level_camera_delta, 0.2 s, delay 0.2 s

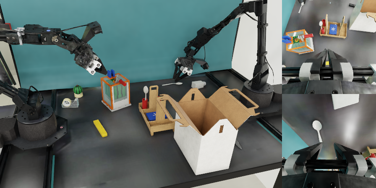R 189 577 1182, -43 90 -11, 15 -5 -99, 32. L -132 374 826, 65 71 27, 39 0 -92, 0. Camera 627, 0 49 87, 100 0 0

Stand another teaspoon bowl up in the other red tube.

R510499516504508499501 L500500500500500500500
